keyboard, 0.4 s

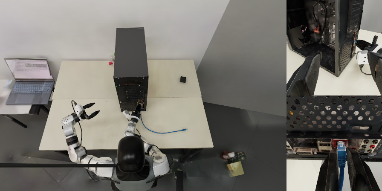R -7 1035 525, 30 0 95, -1 -100 1, 11. L -272 903 444, 81 7 58, 59 -1 -81, 58. Camera 1160, 1 86 51, 100 -2 0

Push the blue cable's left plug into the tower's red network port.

R> r1 w6 x6
